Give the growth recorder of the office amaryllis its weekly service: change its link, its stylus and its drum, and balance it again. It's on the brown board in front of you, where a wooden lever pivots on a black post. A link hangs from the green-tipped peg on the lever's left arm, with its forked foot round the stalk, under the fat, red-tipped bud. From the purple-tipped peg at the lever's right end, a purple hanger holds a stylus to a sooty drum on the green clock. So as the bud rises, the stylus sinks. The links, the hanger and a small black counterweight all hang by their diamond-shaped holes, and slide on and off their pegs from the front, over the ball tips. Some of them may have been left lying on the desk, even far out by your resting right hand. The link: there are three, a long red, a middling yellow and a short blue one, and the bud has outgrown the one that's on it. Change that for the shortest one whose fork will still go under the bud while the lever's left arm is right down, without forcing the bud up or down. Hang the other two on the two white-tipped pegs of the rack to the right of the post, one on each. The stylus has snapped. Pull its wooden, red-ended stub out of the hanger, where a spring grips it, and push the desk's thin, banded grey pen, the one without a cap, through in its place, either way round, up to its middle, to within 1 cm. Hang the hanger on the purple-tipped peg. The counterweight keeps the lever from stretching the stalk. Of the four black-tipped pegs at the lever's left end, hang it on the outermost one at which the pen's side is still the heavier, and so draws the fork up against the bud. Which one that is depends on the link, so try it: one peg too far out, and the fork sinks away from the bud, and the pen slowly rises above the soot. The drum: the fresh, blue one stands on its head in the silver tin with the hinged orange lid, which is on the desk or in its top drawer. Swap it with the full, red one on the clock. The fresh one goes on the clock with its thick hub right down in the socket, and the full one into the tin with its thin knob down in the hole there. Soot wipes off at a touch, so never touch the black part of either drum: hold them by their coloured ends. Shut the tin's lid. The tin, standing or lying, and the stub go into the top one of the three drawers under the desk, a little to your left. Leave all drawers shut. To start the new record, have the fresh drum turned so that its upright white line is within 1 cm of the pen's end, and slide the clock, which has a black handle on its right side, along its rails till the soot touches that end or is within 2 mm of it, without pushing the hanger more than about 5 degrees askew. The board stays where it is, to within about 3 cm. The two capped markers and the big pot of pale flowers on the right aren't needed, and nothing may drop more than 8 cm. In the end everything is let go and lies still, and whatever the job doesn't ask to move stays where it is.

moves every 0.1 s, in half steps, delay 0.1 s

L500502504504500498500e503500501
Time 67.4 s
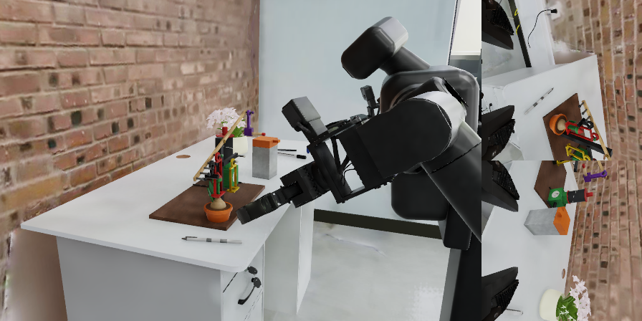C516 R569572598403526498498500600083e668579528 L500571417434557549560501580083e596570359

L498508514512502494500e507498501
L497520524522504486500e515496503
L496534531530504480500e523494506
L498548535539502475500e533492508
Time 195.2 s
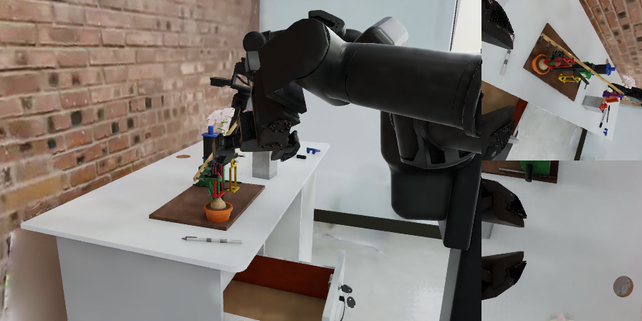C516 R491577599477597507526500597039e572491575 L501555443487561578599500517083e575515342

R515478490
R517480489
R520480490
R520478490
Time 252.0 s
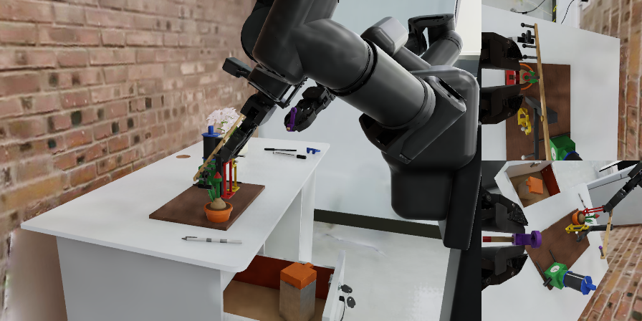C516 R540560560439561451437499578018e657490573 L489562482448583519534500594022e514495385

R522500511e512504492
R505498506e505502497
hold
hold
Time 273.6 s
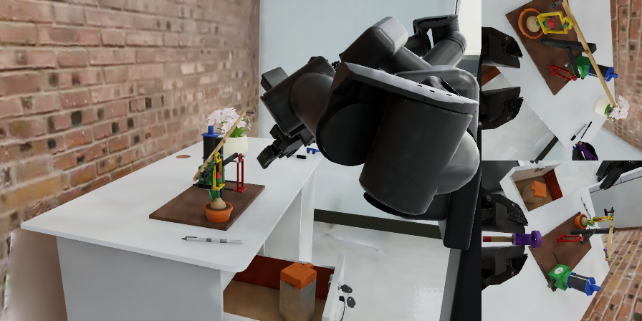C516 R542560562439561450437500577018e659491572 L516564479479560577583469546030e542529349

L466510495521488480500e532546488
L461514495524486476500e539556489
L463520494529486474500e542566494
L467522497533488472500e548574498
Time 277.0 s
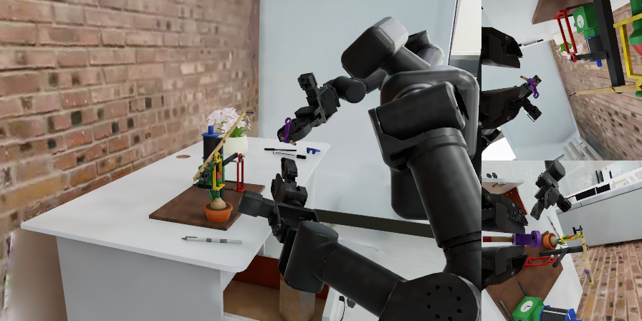C516 R528564532438526426430523567018e644509589 L524575500494475597531407478030e574586370

R464492390427512502490e442620541
R467490409424518497490e452632525
R470494432425524489490e463636508
R471498457426528484490e475632490
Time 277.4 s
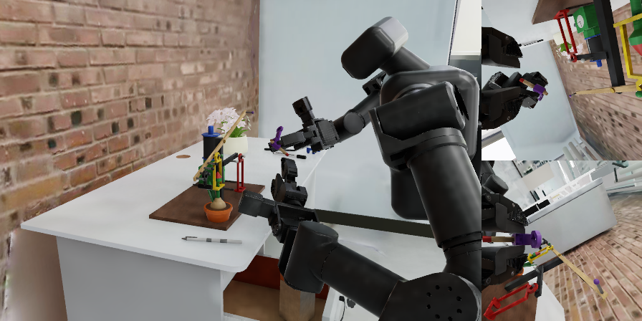C516 R519561514428487432438557554018e634534595 L524575500494475597531407478030e574586370

R476510476431530479490e489628474
R478520493436530477490e501616463
R486528498445526477490e507598458
R492532502455522478490e511578460
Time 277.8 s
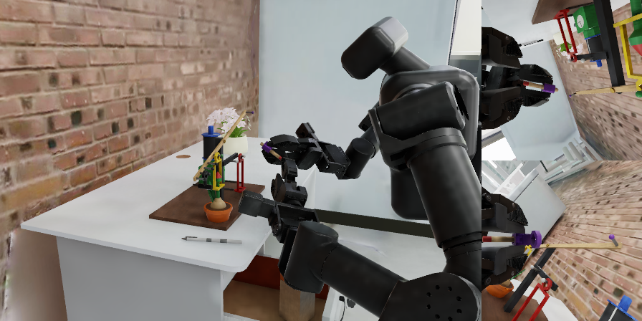C516 R514565511413474459459585532018e631557590 L524575500494475597531407478030e574586370

R497528504467516483490e510554468
R501518502481510490490e508530480
R500508500493504495490e504510491
hold
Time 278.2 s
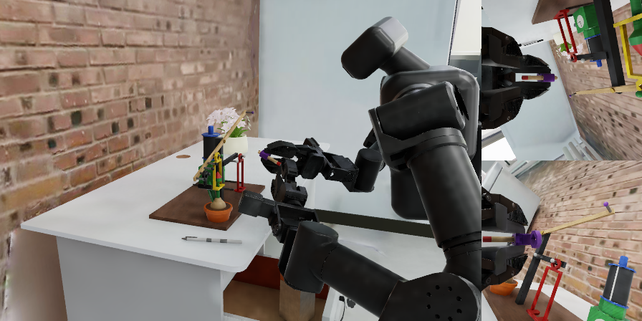C516 R513569512408476470469593521018e633566585 L524575500494475597531407478030e574586370

hold
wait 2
L499498507500498500492
L497496513500498500492
L500494513500500500494
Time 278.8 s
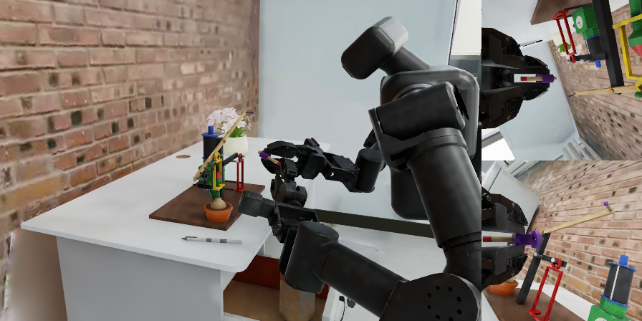C516 R513569512408476470469593521018e633566585 L523575501493475597530407478026e574587370

L499492512
L499492512501498502500
L499492512
L501494511
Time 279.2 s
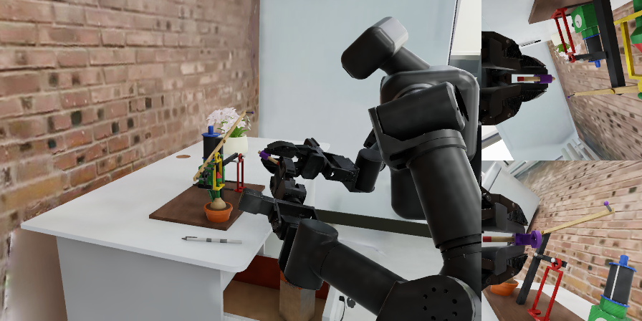C516 R513569512408476470469593521018e633566585 L523575503492475596531407478024e574588372

L500494509
L501496506
L501496506
L500496509
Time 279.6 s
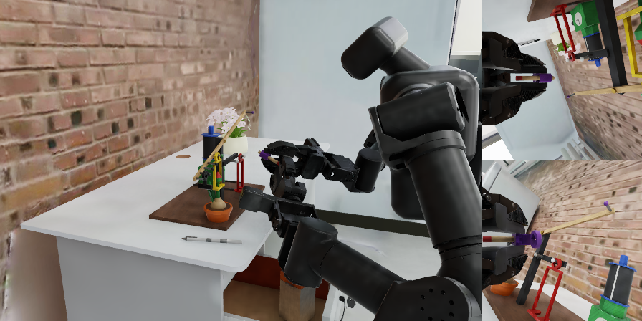C516 R513569512408476470469593521018e633566585 L523574505492475596531408478024e574589373

L498496510
L498496510
L500496509
L500496509
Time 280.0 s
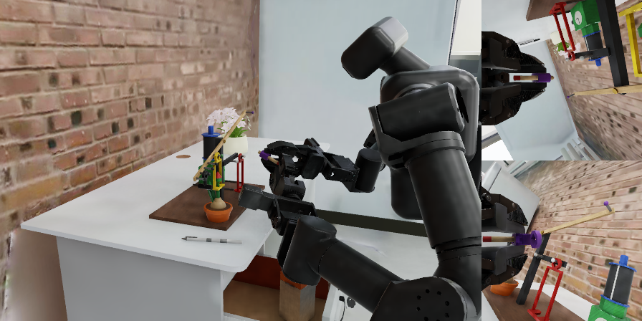C516 R513569512408476470469593521018e633566585 L523573506492474596531408478024e574590375

L500496509
L499498507
L500500504500498500477
L499500503498498501477
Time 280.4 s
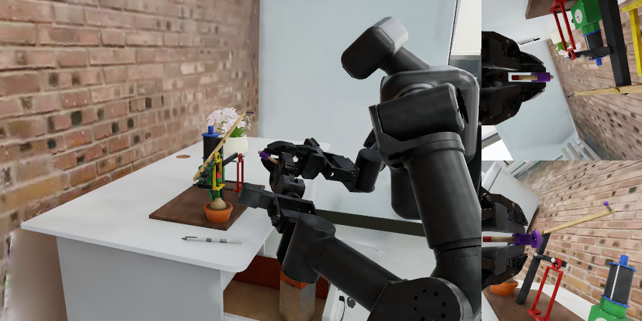C516 R513569512408476470469593521018e633566585 L522573508492474596532408478017e573590376

L503498501500500500484
L503496501500502500493
L503498501500502500493
L503498501500500500493
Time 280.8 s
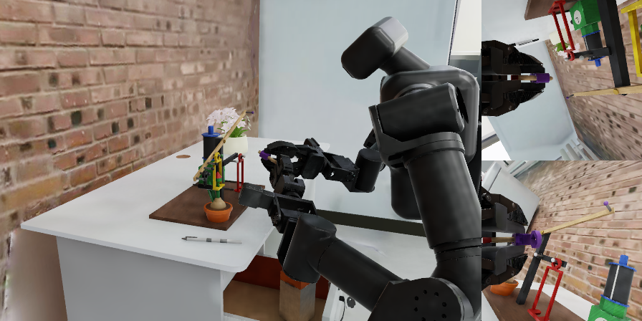C516 R513569512408476470469593521018e633566585 L523573508492475596531408478008e574590376

hold
hold
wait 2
L510502497
L515506494
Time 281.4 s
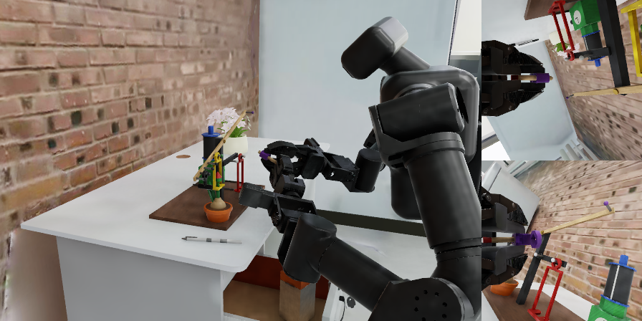C516 R513569512408476470469593521018e633566585 L523573508491475596531408479008e574590376

L516506492
L512506494
L512506494
L512504494
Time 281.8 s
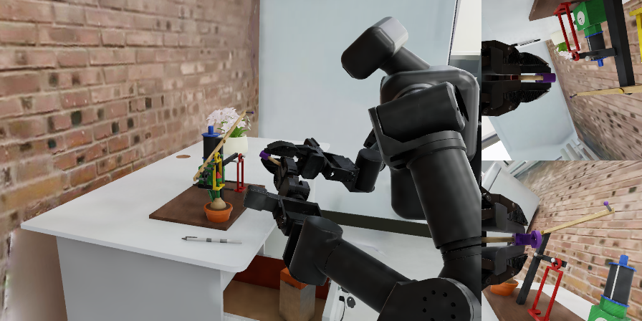C516 R513569512408476470469593521018e633566585 L526574506491475596531408478008e577589374

L512504494
L511504494
L509504495
L509504495
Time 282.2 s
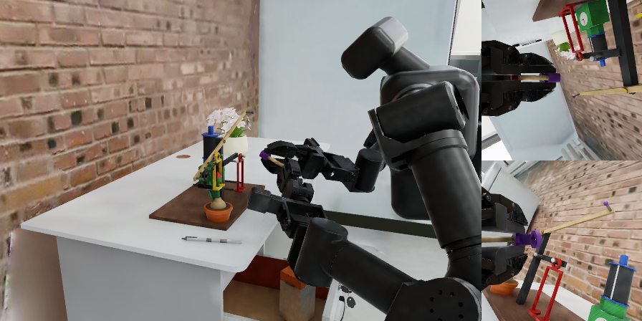C516 R513569512408476470469593521018e633566585 L528575505491475596531407478008e578588373

L507502496
L507502496
L507502496
L509502495
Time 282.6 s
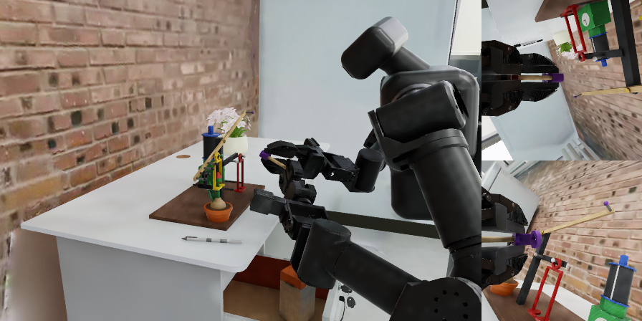C516 R513569512408476470469593521018e633566585 L529576505491475596531407479008e580588372

L509502495
L509504495
L506504495
L504502495
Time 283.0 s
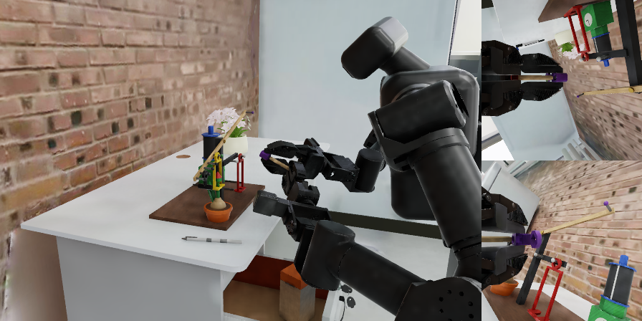C516 R513569512408476470469593521018e633566585 L531576504491475596531407478008e581587371

L504502495
hold
hold
hold
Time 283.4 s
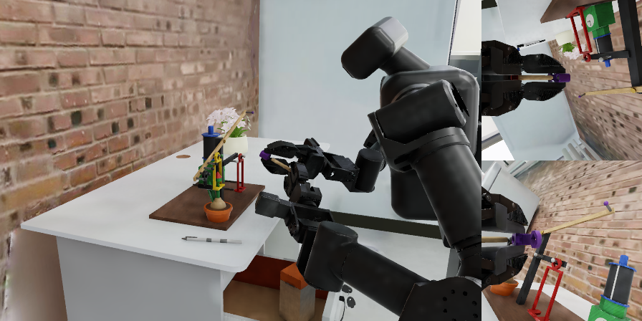C516 R513569512408476470469593521018e633566585 L532577504491475596531407478008e581586370

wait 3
L500502496497502504493e495496494
L503510480486506512493e485482476
L508520462473510521493e475462452
L513528446462514531493e464440435
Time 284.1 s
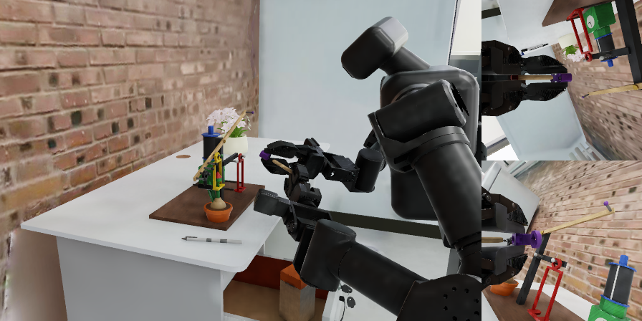C516 R513569512408476470469593521018e633566585 L533579500497484599538409486008e578581365

L523532436453520540493e454422429
L531538430447526545493e445408429
L539542428444530549493e436398436
L543544426443534552493e430394448
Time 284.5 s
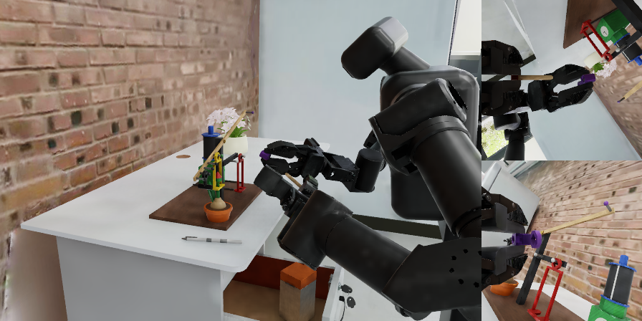C516 R513569512408476470469593521018e633566585 L539587486514523596565424508008e567565353

L545542425446538553493e428396465
L535540428451538550493e431406479
L526534437459534542493e437420492
L515524451469526532493e450440499
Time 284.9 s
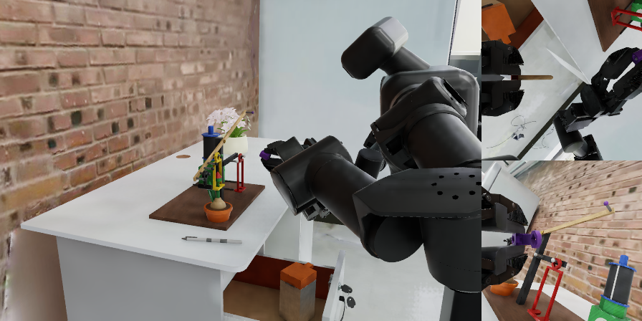C516 R513569512408476470469593521018e633566585 L547595471523561576589455510008e555547347

L509514470483516520493e471464501
L503506487493506508493e491486500
L503502496
L500500500
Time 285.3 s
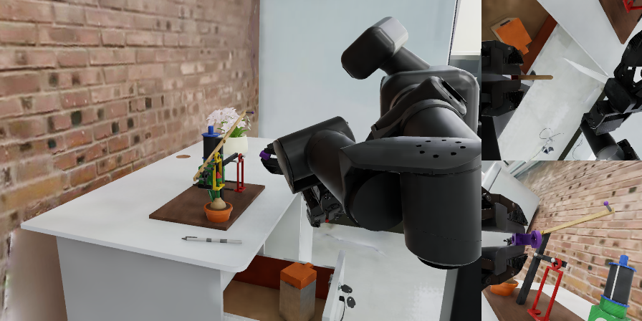C516 R513569512408476470469593521018e633566585 L548597467522569569593463507008e550540347

hold
hold
L493508495498500501493e498498501
L479530481490498503493e489486501
L461558464480494506493e475470504
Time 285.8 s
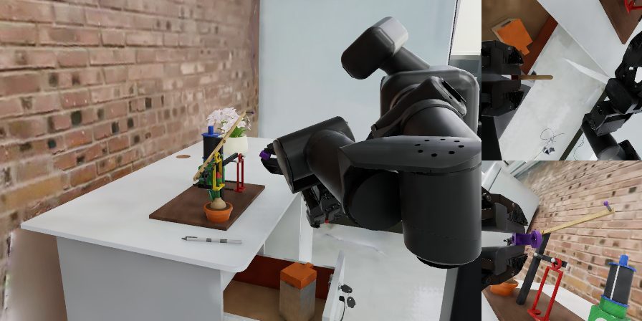C516 R513569512408476470469593521018e633566585 L547599466521571567593464508008e548538347

L447584449471494508493e458460510
L442602435464496509493e443458520
L439614430462500513493e432462530
L445618432463506515493e423474542
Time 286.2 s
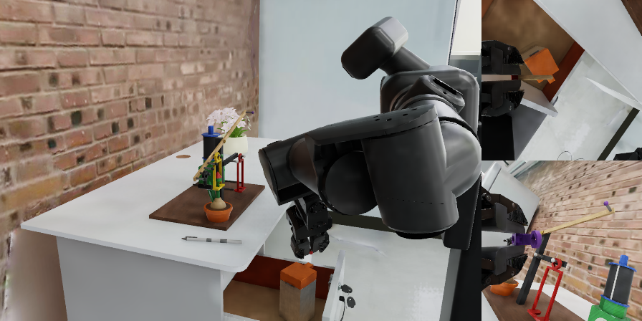C516 R513569512408476470469593521018e633566585 L534619454512586549596477517008e538532351

L454618441465510516493e419490553
L461618455470514516493e421508561
L476612474476518515493e426528565
L490604494481518512493e437542566
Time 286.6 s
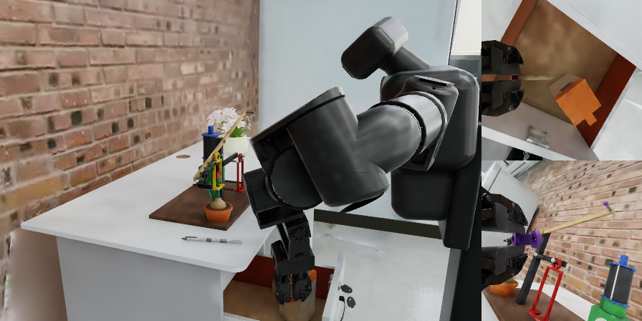C516 R513569512408476470469593521018e633566585 L524642444503596528599493511008e523532362

L504592507488518508493e450548564
L511576517495516507493e465548554
L515558515497512506493e478540541
L513536511499506503493e488528524
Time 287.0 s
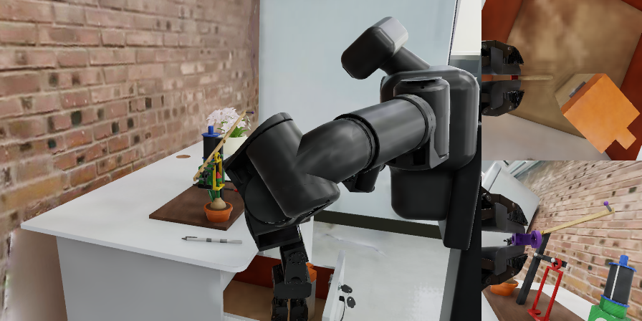C516 R513569512408476470469593521018e633566585 L525658447500597523600500500008e514539373

L505514504e496512509
L498504501
L496502500
L496502500
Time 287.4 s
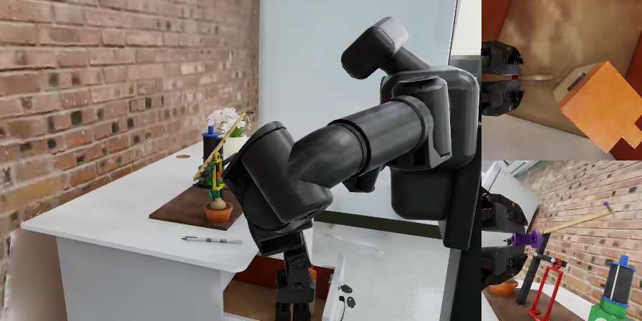C516 R513569512408476470469593521018e633566585 L526660448500597523600500499008e513542375

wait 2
L497504499
L499508498
L499510498
L501510497
L501508497
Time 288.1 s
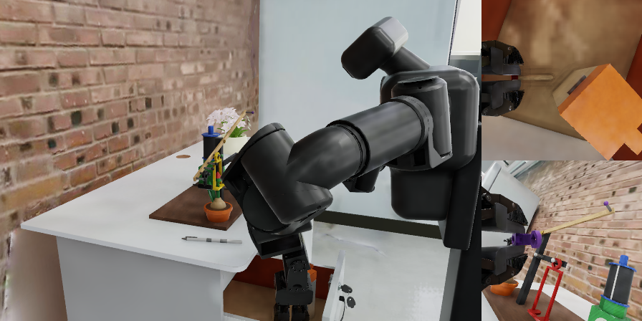C516 R513569512408476470469593521018e633566585 L525661448500597523600500499008e513542375

L502508499
L502510499
L501510497
L501508497
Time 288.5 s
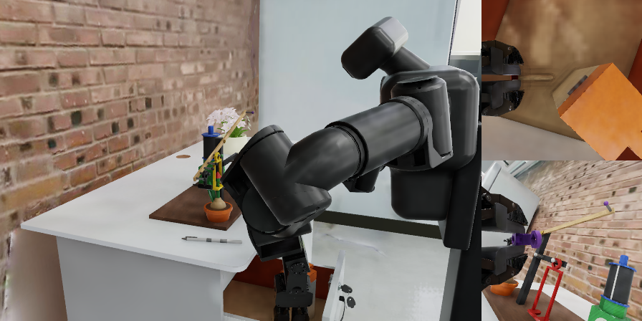C516 R513569512408476470469593521018e633566585 L525663448500597523600500499008e513543376

L501506497497500499514
L501504497498500501514
L501502497500500500511
L502500499500500500505
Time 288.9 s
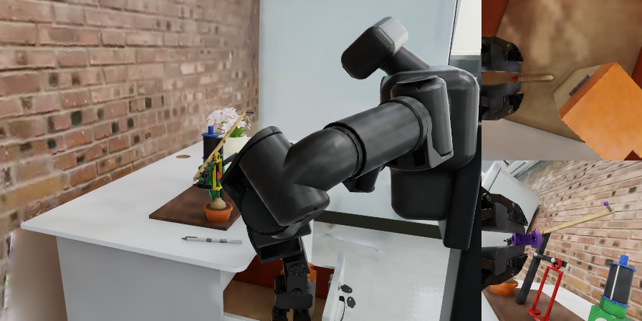C516 R513569512408476470469593521018e633566585 L526663448500597523600500499019e513543377

hold
hold
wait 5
L499488503503498501500e503494494
L497458508505490504500e510482479
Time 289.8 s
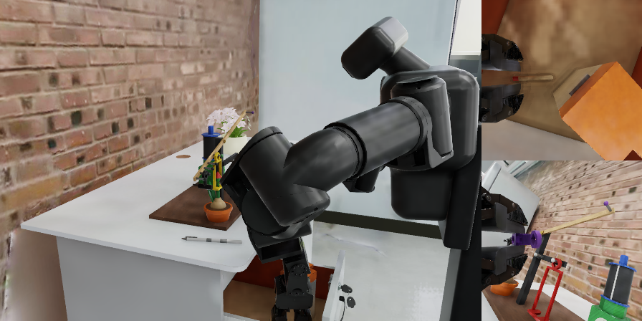C516 R513569512408476470469593521018e633566585 L526663448500597523600500499020e514542375

L494418514509480509500e519466463
L495386521513476511500e530456449
L502368517514474513500e540454443
L513366511514476513500e545460443
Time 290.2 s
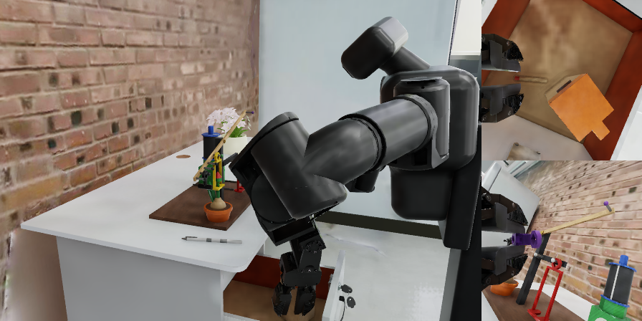C516 R513569512408476470469593521018e633566585 L527642450488595528598507517020e518536367

L519380506512482514500e548468448
L519406502508488512500e541480461
L513440500505492506500e527488475
L503474501505496504500e512494489
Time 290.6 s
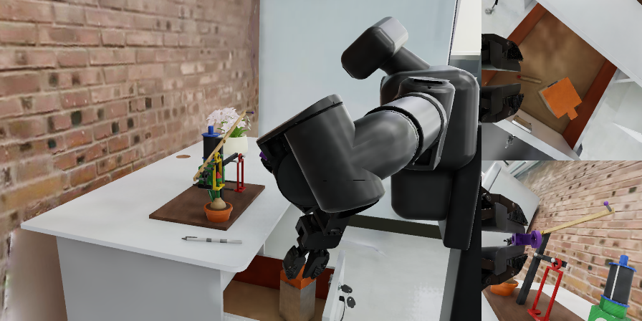C516 R513569512408476470469593521018e633566585 L531623450479592532595513527020e525531360

L496494502
hold
hold
hold
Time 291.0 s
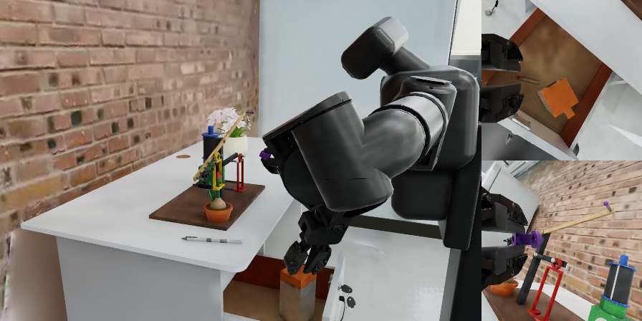C516 R513569512408476470469593521018e633566585 L531622451477592533595514528020e526530359

L500494509501498497500e495496503
L506478529509492491500e490486507
L506456551517484485500e488474511
L504438565519478481500e483462515
L498428571521474480500e481454519
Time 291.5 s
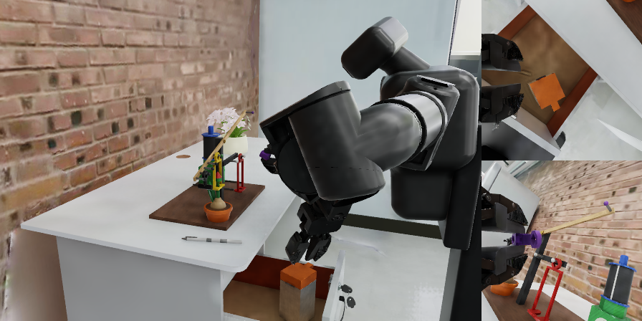C516 R513569512408476470469593521018e633566585 L533614460484590540592499539020e524526360

L491426565519472481500e486450516
L483430554517472485500e491450514
L480444540512476489500e497458511
L484466522506484495500e499474507
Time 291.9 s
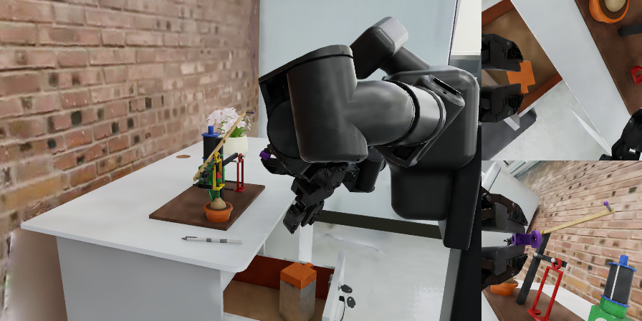C516 R513569512408476470469593521018e633566585 L531601471487587548582482555020e522518363

L494486510504494498500e499490503
L498496501
hold
hold
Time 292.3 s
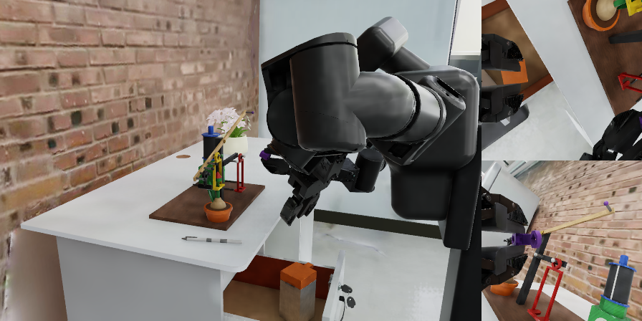C516 R513569512408476470469593521018e633566585 L530599473486586549580481557020e522515364

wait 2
L492500502498494501500e496496505
L463496503497480504500e493496508
L432494499497464508500e491498509
L405492486496450509500e491500509
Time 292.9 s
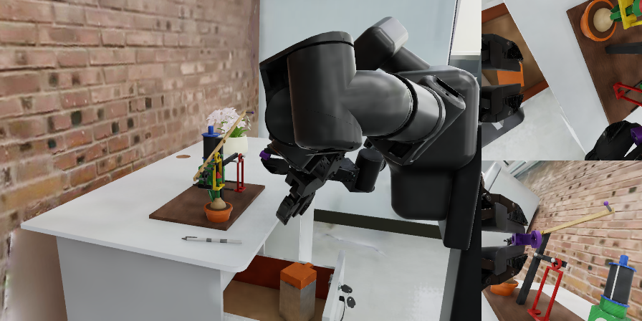C516 R513569512408476470469593521018e633566585 L523598473476586545571484568020e521515365

L398494467491440509500e489500513
L402498449488436506500e485502515
L420502438486438503500e487502514
L438502433485442501500e487502514
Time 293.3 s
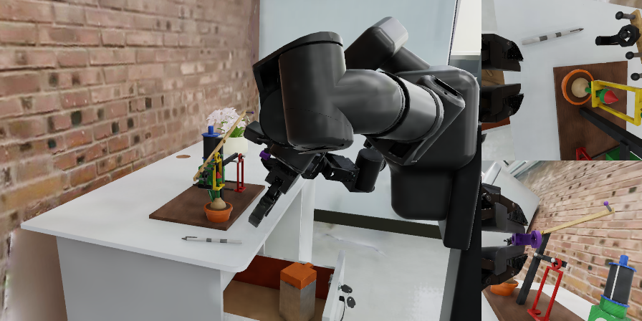C516 R513569512408476470469593521018e633566585 L503597462456587521534494594020e519515367

L461504441488454499500e490502512
L479504464493474499500e494502505
L492504484495490498500e497500504
L497502495
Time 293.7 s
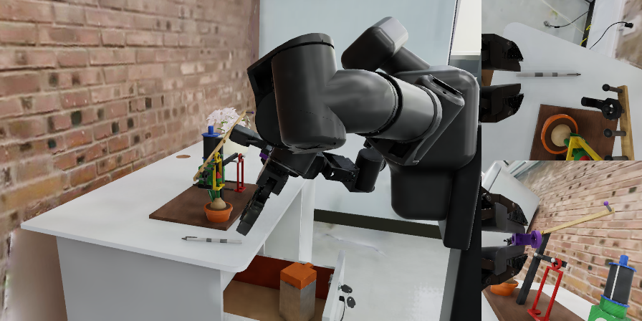C516 R513569512408476470469593521018e633566585 L498597454454588506513500599020e518515368

hold
hold
hold
L495506498
L490512498
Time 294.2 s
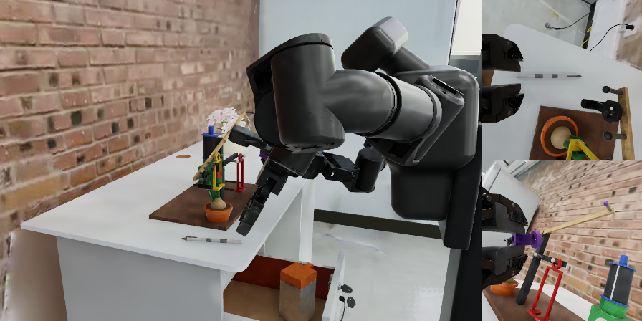C516 R513569512408476470469593521018e633566585 L497597454453588505512500599020e517515369

L490514498
L492514497
L493512499500502500500
L495510498e499488503
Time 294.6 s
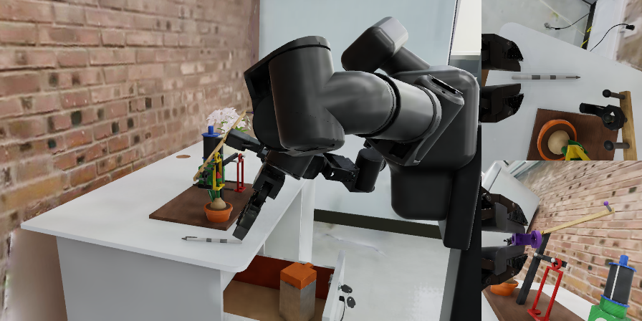C516 R513569512408476470469593521018e633566585 L495600454453588506513500599020e517516369

L495510498e498484505
L493508499
L494508501
L494506501
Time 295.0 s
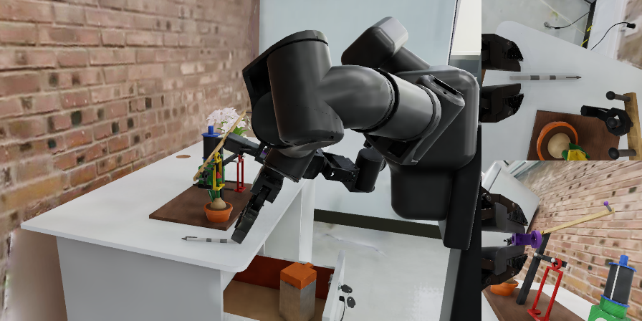C516 R513569512408476470469593521018e633566585 L494601454453588506513500599020e517514370

L496508500
L496508502
L498508501
L496508500
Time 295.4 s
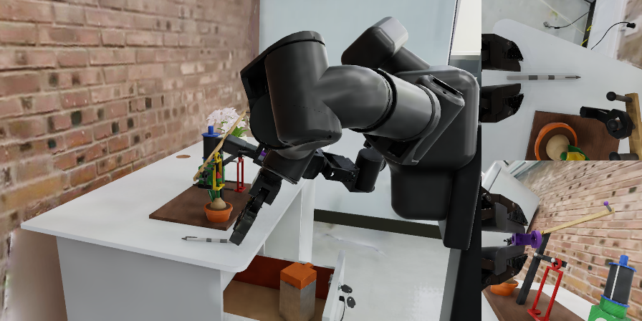C516 R513569512408476470469593521018e633566585 L494603454453588506513500599020e516514370

L496510500e497488508
L496510500e496486509
L495508498
L494506501
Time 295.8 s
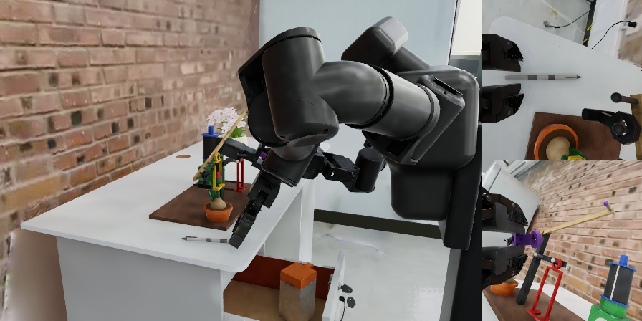C516 R513569512408476470469593521018e633566585 L493605454454588506513500599020e515513372

L496504502500500500480
L498502501500500500480
L500502500500500500487
L502504499500500500494
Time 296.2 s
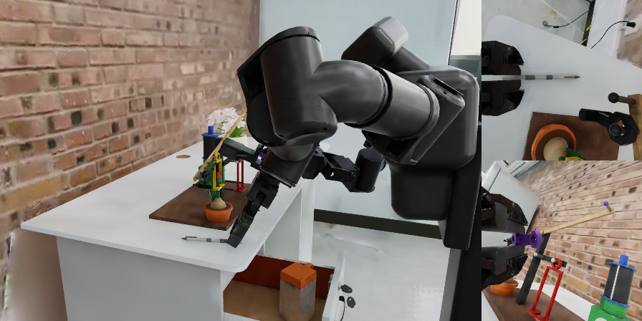C516 R513569512408476470469593521018e633566585 L492605454453588506513500599007e515513372

L502504499500500500494
L504504498499500498494
L504504498
L504504498
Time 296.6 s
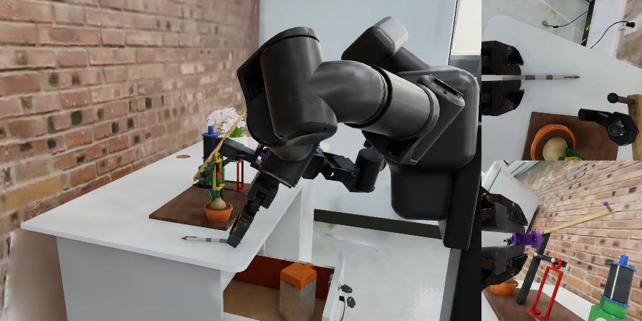C516 R513569512408476470469593521018e633566585 L492605454453588506513500599007e515513372

L504504498
L504504498
L504504498
L504504498
L504502498
L504502498
L504504498
L502504499
L502504499
L502502499
L502502499
L502502499502502499494e503504494
L501500502506504499494e511508483
L498494505511504499494e521516471
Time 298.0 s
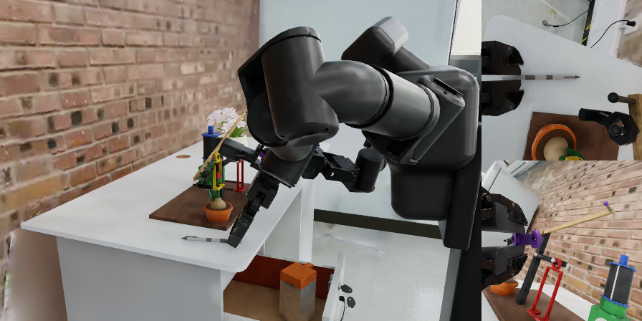C516 R513569512408476470469593521018e633566585 L492604454453588508515498599007e517514369

L498488510514506497494e531524459
L496480513518510500494e543532448
L491472514523510501494e556538442
L492468511525510501494e567546438
